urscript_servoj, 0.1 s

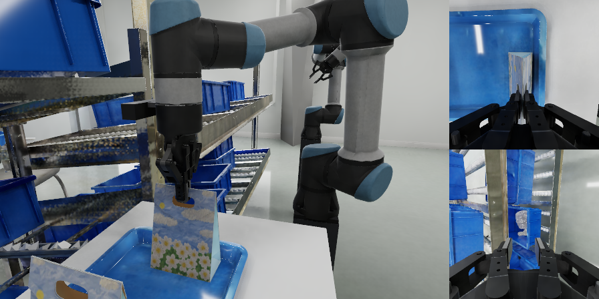R joints -88 -107 100 -81 -134 183, 21 -240 334, 69 0 -72, -72 0 -69, 32. L joints -132 -82 95 -103 -90 50, 256 1092 150, 0 0 -100, -3 -100 0, 4. Camera 59 1494 346, 28 -92 -26, -96 -29 0
servoj([-1.5303, -1.8654, 1.7533, -1.4210, -2.3311, 3.1974]) # right
rq_move(160) # right
servoj([-2.2973, -1.4366, 1.6633, -1.7958, -1.5713, 0.8762]) # left
rq_move(244) # left

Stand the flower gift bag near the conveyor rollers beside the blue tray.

rq_move(161) # right
servoj([-2.2972, -1.4328, 1.6617, -1.7926, -1.5714, 0.8754]) # left
rq_move(255) # left
